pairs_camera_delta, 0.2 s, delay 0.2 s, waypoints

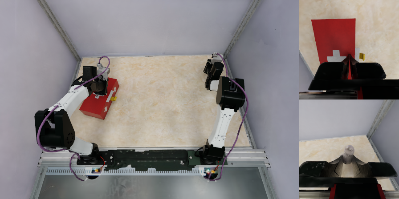R 419 -245 1031, 18 -78 60, 98 14 -11, 27. L -270 -52 908, 18 -12 98, 96 23 -15, 0. Camera 862, -3 -48 -88

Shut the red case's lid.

R: position x=+0 y=+0 z=-3 rotation rx=+0.3 ry=-0.1 rz=-0.1 grip=-27 | L: position x=+11 y=-9 z=-33 rotation rx=-2.6 ry=-4.9 rz=+1.6
